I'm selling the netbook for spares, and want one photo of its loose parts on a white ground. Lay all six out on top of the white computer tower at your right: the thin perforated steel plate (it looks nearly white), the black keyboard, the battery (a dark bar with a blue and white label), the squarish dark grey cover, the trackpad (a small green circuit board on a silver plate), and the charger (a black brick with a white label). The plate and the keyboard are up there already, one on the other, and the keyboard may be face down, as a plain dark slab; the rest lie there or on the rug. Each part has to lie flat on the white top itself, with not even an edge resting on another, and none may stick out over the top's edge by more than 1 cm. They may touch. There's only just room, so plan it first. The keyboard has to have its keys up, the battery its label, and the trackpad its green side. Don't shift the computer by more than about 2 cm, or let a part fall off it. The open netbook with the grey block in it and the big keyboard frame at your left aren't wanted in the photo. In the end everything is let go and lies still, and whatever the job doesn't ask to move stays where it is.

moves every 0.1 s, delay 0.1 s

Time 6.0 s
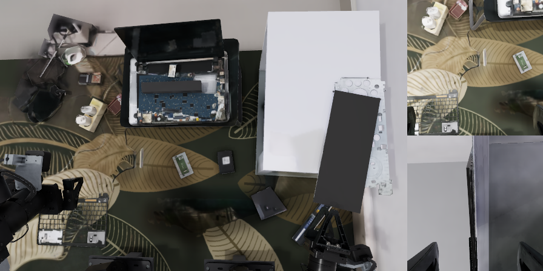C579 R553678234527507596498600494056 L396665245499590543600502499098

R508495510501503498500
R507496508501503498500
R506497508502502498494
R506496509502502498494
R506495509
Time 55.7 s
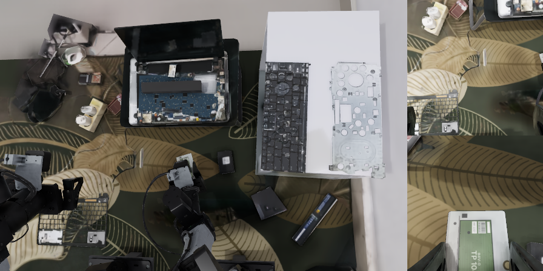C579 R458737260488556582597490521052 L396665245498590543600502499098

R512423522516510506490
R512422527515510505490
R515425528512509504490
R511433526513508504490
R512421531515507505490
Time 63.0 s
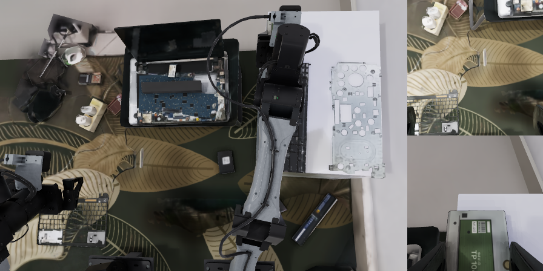C579 R524671337510552585599496491052 L396665245498590543600502499098

R500503500
R500504500
R500504500
R500508500
R501512500497500501490
R501511501
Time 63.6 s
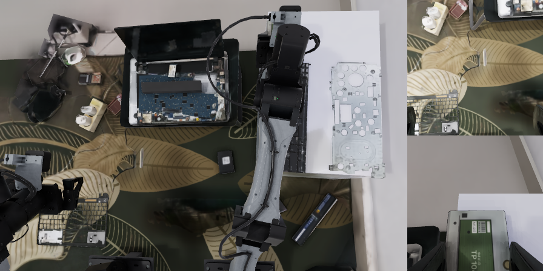C579 R524672336510553584599496491052 L396665245498590543600502499098

R500509502
R500511503498500500490
R500514503
R500516503497500500490
R500519503496500501490
R500519503496500501490
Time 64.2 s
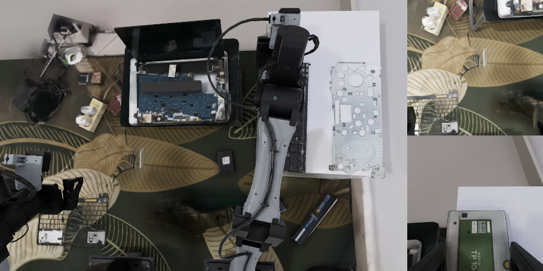C579 R524673336510554583599496491052 L396665245498590543600502499098

R501519503496500501490
R501518504496500501490
R501518504497500501490
R500517505
R500517505
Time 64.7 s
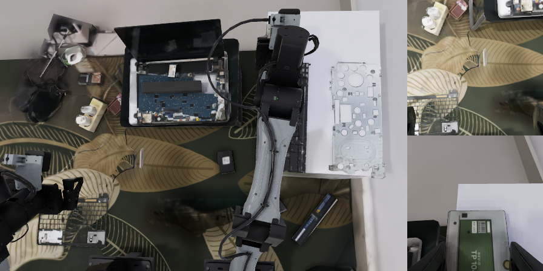C579 R524674335510555583599496491052 L396665245498590543600502499098

R500517505
R501516505
R500515505
R500513504
R500506503
R500504501
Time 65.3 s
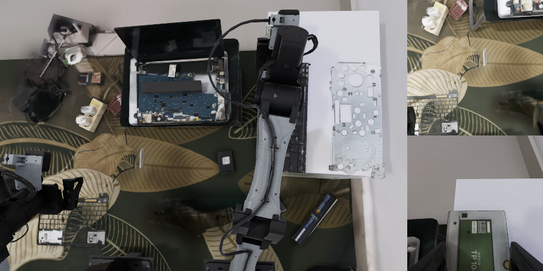C579 R524677336510556582600496491052 L396665245498590543600502499098

R500504501
R499504500
R500504500
R500504500
R500503499
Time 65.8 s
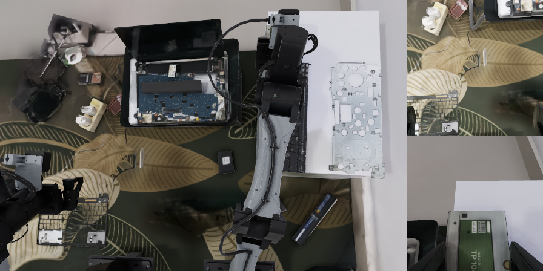C579 R524677337510556583600496491052 L396665245498590543600502499098

R500503499
R500503499
R500503499
R499503499
R499503499499500500514
R499503499499500500514
R500503499499500500513
R501502499
R501503499
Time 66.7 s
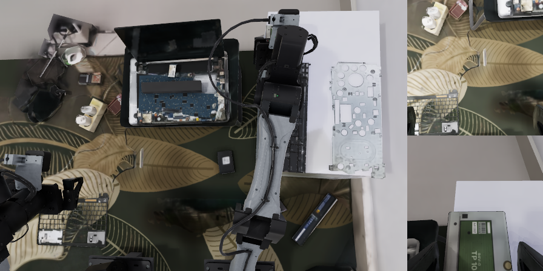C579 R524677337509556583600496491065 L396665245498590543600502499098

R500502499
R500503499
R500502499
R500502499
R500502499
R500502499
R501502499
R500502499
R500502499
R500502499
R500502499
R500502499
R500502499
R500502499
R500495499500500500500
R500488499502500499500
R500477499506500499500
R500465499509500498500
R500450499514500498500
R500435498518500497500
R501424492520499497500
R500425492520499497500
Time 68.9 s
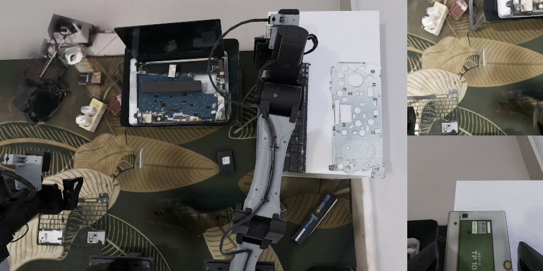C579 R524676336509556583600496491065 L396665245498590543600502499098

R500426494520500497500
R501420490521499496500
R501428492520499496500
R503433478516497497500
R506436467513496497500
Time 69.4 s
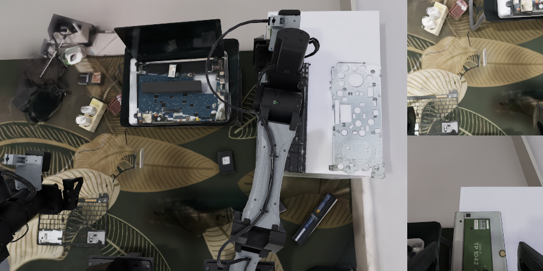C579 R524670332509553584600496492065 L396665245498590543600502499098

R506438469513496497500
R505438464513495496500
R502445460511494496500
R501452456509493496500
R503452454509493496500
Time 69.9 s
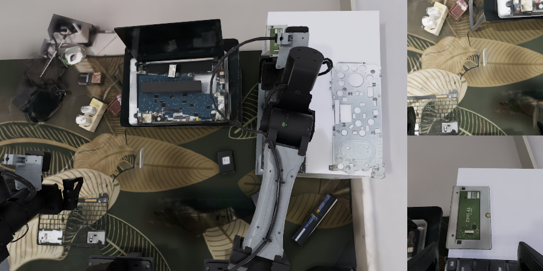C579 R526667319507556583600496494065 L396665245498590543600502499098

R503453453509492496500
R501456451509492496500
R498458465510493496500
R497461465510493495500
R497463463510493495500
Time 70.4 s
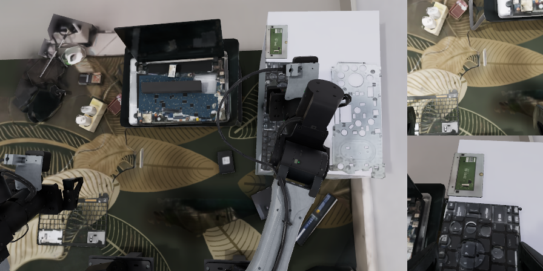C579 R528663303503558581600496499065 L396665245498590543600502499098

R500468455508493496500
R500463465510494496500
R498462465511494495500
R496467463510494495500
R497473455509494495500
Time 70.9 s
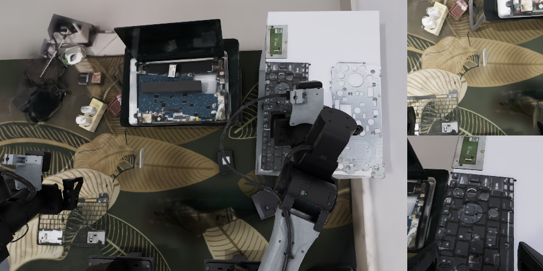C579 R529664288499561580600497503065 L396665245498590543600502499098

R498470465510495495500
R497470465511495495500
R495473464511495495500
R496479457510495496500
R496475467510495495500
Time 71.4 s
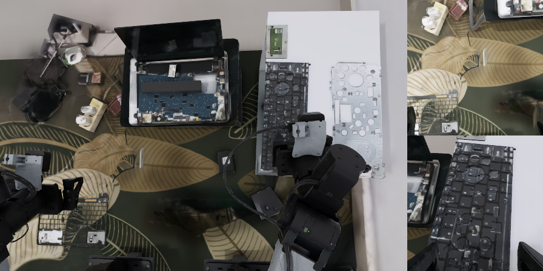C579 R530665272499562579600497504065 L396665245498590543600502499098

R495476468511495495507
R494481466511495495507
R496487458510496495500
R495482469510496495500
R493483471511494494506
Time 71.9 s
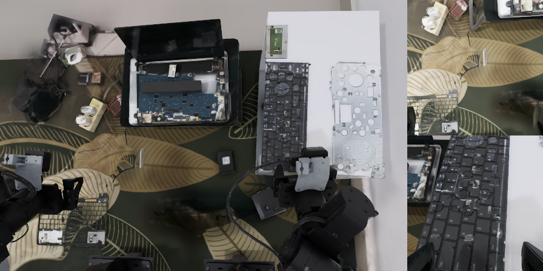C579 R531666257499561579600497503072 L396665245498590543600502499098

R493491470510494495506
R495499462510495495500
R494492472510495494500
R492495477511493494507
R492502480511492494507
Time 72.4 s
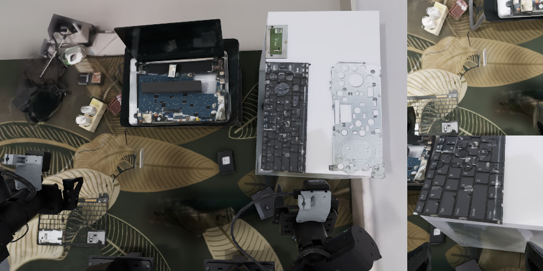C579 R530671245498560580600498504080 L396665245498590543600502499098

R494512475510492495500
R494503482510493494500
R493504488511491493507
R493510491512490493507
R494520489511490494500
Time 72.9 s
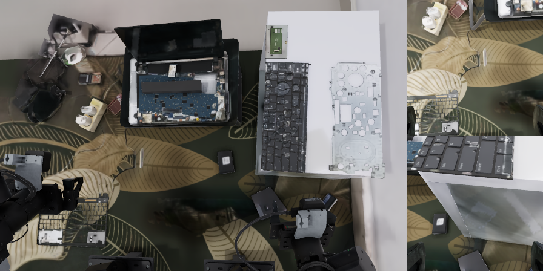C579 R529683236493559581600503507090 L396665245498590543600502499098

R498509494511492492500
R499508498512491491505
R500513501512490491505
R501524500511491493500
R502515502511492492500
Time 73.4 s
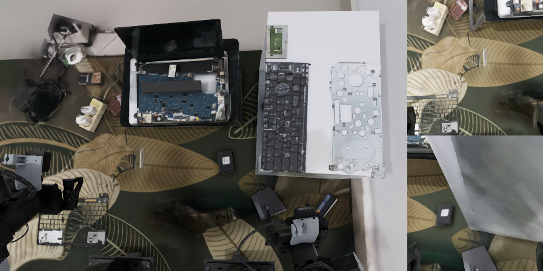C579 R528697232486557581599507513095 L396665245498590543600502499098

R503513504512492490500
R505515505512492489500
R504525504511491491500
R505516505510493491500
R507515506511493490500
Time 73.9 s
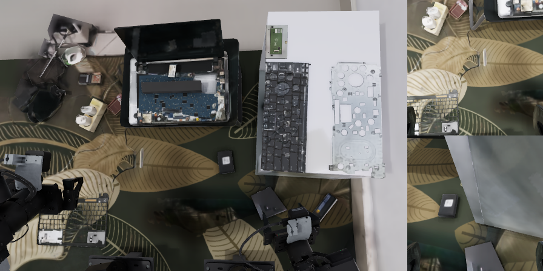C579 R526711230478555580597510520095 L396665245498590543600502499098

R507517506512493489500
R506527504511492490500
R506518505510493490500
R508517506510493489500
R509519506511493488500
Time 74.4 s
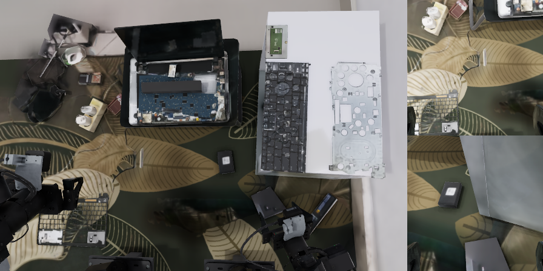C579 R525724229473554580596508528095 L396665245498590543600502499098

R506528503510493490500
R507519504509494490500
R509519505509494488500
R510522505509494487500
R506530502508493489500
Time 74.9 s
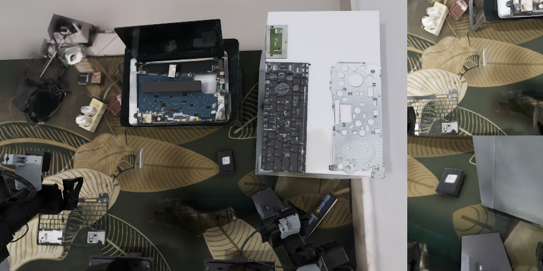C579 R523737228467553578594507535095 L396665245498590543600502499098

R507523502508494490500
R511518504508495488500
R512514505507496487500
R511514504506496489500
R509513503505497490500
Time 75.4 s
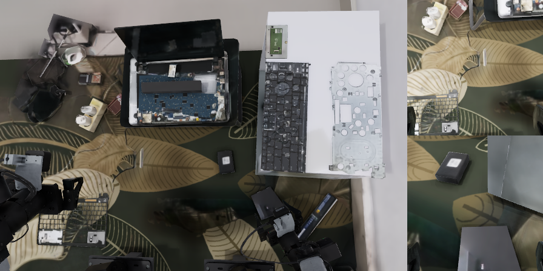C579 R522748227463552577591505540095 L396665245498590543600502499098

R509510503505497491500
R510507503505498491500
R510505503504498491500
R510505503504498492500
R510505503504498492500
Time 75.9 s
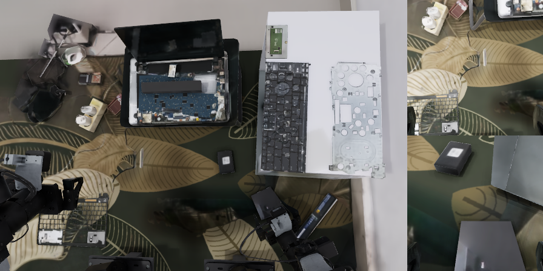C579 R521753226462552576590502543095 L396665245498590543600502499098

R509506503504498493500
R511502503504499493500
R512499504504500493500
R513497505504500493500
R512496505504500493500
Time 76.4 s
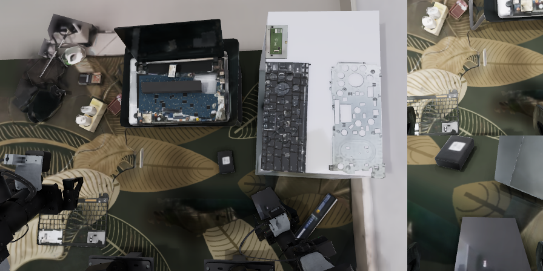C579 R521755225462552576590501544095 L396665245498590543600502499098

R511496505503500494500
R510496504503500494500
R509496504503500495500
R508496503503500495500
R507496503502500496500
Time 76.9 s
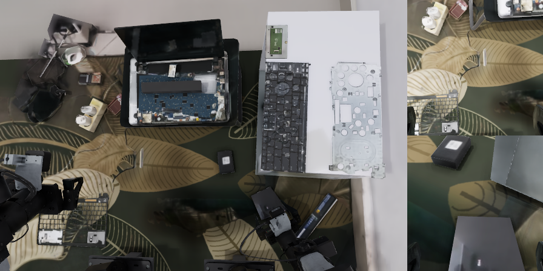C579 R522755226464553577590498544095 L396665245498590543600502499098

R504497502
R501498501
hold
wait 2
R495513504
R491524508
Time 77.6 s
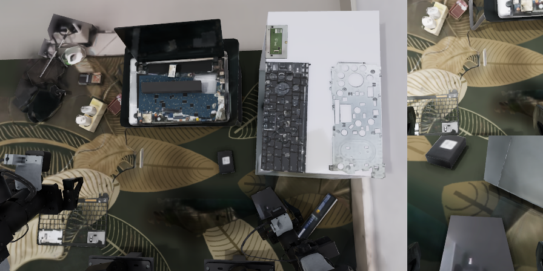C579 R524756227466553578590493544095 L396665245498590543600502499098

R490525507
R489525508
R496522509
R496519508
R497515506
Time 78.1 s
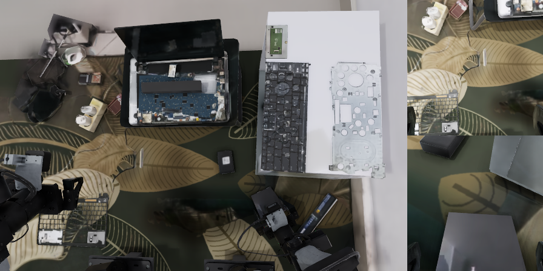C579 R521765229465554577589494545095 L396665245498590543600502499098

R499512505
R499510503501502502500
R497510503501501503500
R496509502501501503500
R496508502500500504500
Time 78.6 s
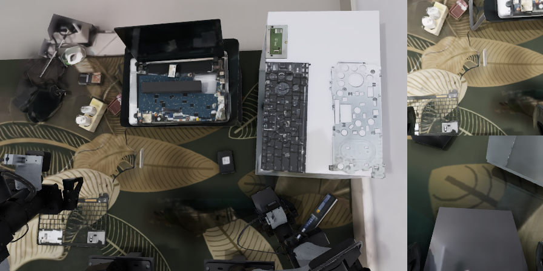C579 R522768230467554578590492544095 L396665245498590543600502499098

R495508502500500504500
R495508501500500504500
R493509500500500504500
R494509501500500504500
R494506501500500503500
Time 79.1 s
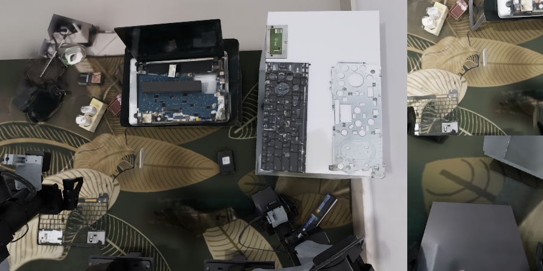C579 R523771230467554578590493543095 L396665245498590543600502499098

R494504501501500503500
R494502501
R494502501
R493502500500500503500
R494502500500500503500
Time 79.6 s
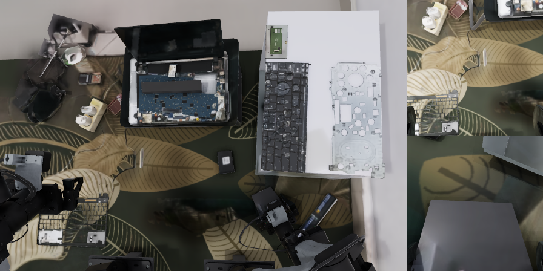C579 R523772230467553578590493543095 L396665245498590543600502499098

R495502500
R496502500
R497501499
R498501499
R499501499
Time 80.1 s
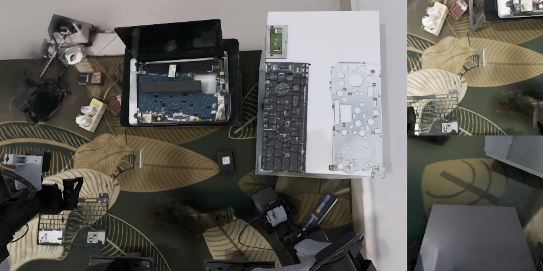C579 R522772231466552578590494543095 L396665245498590543600502499098

R499501498
R499501498
R499501498
R499501498
R499501498
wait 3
R500501499499500500460
R500501499499500500460
R500501500499500500460
R500501499499500500460
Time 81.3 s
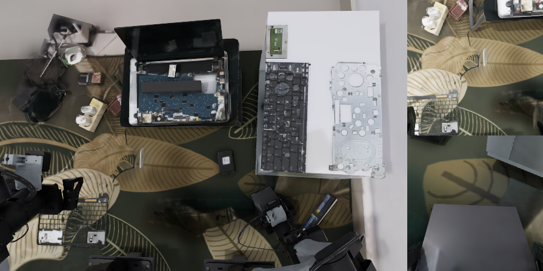C579 R522772231465552578590494543089 L396665245498590543600502499098

R501501499499500500460
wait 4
R500494500500501500490
R500486500500501499490
R501471499501501497490
R502456500503501496490
R508439499507505497490
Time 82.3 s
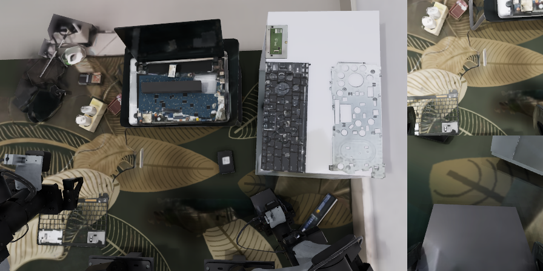C579 R522765229468556577590492543089 L396665245498590543600502499098

R512431496509509500490
R512425493510512504490
R508423494511512507490
R503420499512511509490
R499418503513510510490
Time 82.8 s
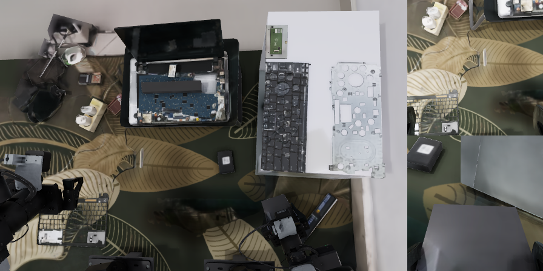C579 R529742226483554582594485530089 L396665245498590543600502499098

R500415506513510511490
R502413507513511510490
R502413507512511510490
R500413506511511510490
R499413506511510509490
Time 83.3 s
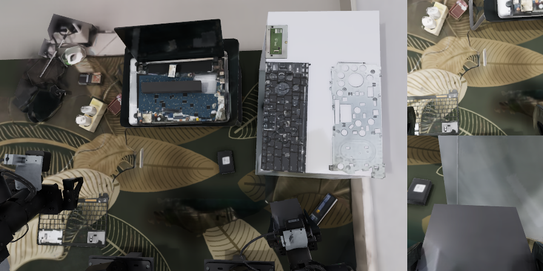C579 R533713226494549587597484516089 L396665245498590543600502499098

R499412506510509508490
R498412509510507507490
R498412512509506506490
R498415520508504504490
R498418528507503503490
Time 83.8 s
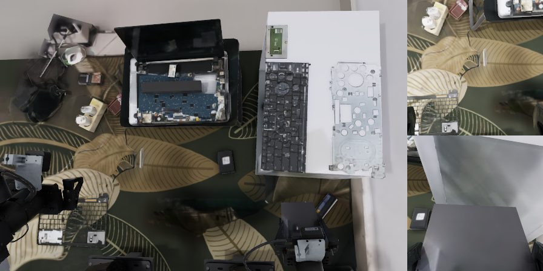C579 R535684228501546589599489504089 L396665245498590543600502499098

R500426540505501502490
R505434548504502502490
R509448551504502501490
R513457550505503499490
R514461547506503497490
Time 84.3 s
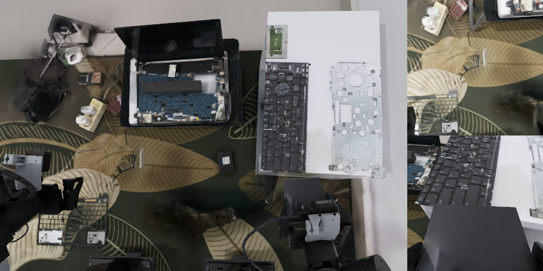C579 R535667246496551586600497507089 L396665245498590543600502499098

R513463536508502494490
R512462538510501493490
R510463542510501493490
R509460550511499493490
R508462541512499493490
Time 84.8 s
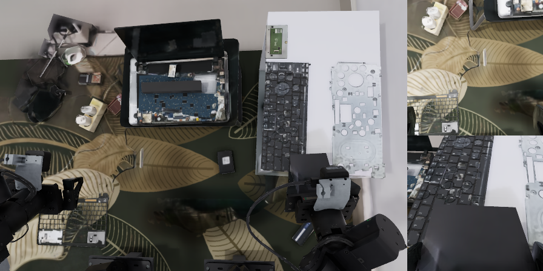C579 R538665258496555584600498506089 L396665245498590543600502499098

R509463541513500493490
R508463544513500493490
R507460553513499493490
R507462544514499494490
R507463543514500494490
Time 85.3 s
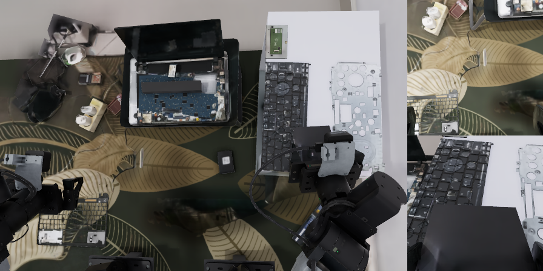C579 R540664272496556583600498506089 L396665245498590543600502499098

R506462545514501494490
R506459554515500494490
R504461545515499494490
R505463544515501495490
R505463546516502495490
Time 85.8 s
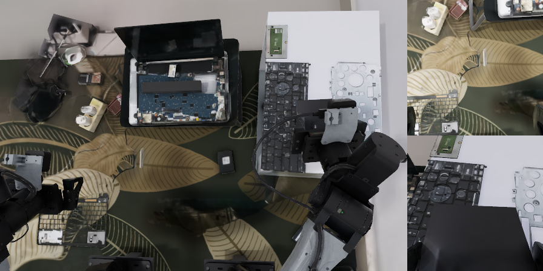C579 R543664286498557582600499503089 L396665245498590543600502499098

R504460555517502495490
R503461546517501495490
R503463546517502496490
R503462547517503496490
R503460556519503495490
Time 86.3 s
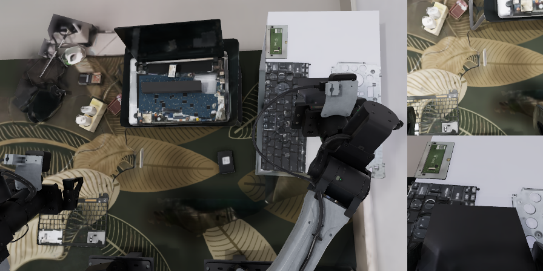C579 R544665301501556583600499499089 L396665245498590543600502499098

R501461547518501495490
R501464545518502495490
R503464547519503496490
R503462555521503495490
R501461546520502495490
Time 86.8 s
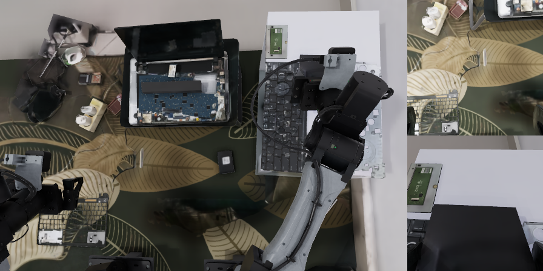C579 R545668316506554584600498495089 L396665245498590543600502499098

R500465546520502495490
R501465547520502495490
R502463552522502494490
R500462543521501494490
R499467535519500495490
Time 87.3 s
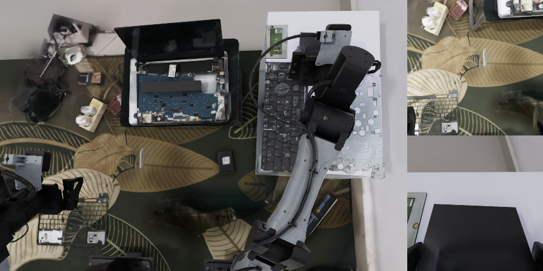C579 R546673328509551586600497491088 L396665245498590543600502499098

R499465530518500496490
R500462530519500496490
R499462529518500496490
R497463524517499496490
R497467520515498496490
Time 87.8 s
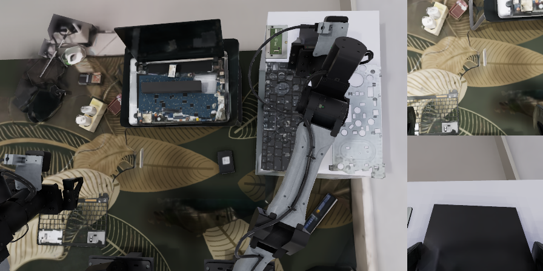C579 R547675334512549586599496488088 L396665245498590543600502499098

R497469516513498497490
R497472516512498498490
R496475515512498498490
R495478513510498499490
R495479512510497499490
